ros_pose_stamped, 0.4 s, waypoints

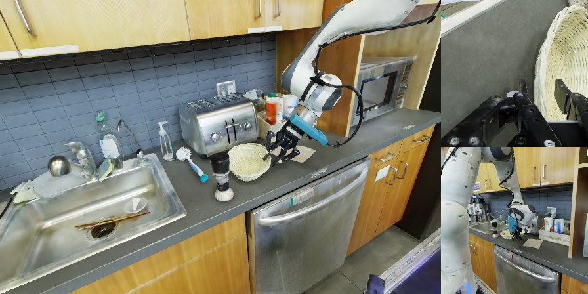R 518 169 45, 13 67 -73, 49 60 63, 36. Camera -13 612 450, 81 -38 -44, -47 -88 -10
pose: {position: {x: 0.5183, y: 0.1695, z: 0.0451}, orientation: {x: -0.259, y: -0.894, z: -0.364, w: 0.030}}
gripper: {position: 0.0361}

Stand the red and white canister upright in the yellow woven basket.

pose: {position: {x: 0.5125, y: 0.1491, z: 0.0695}, orientation: {x: -0.260, y: -0.895, z: -0.362, w: 0.033}}
gripper: {position: 0.0367}
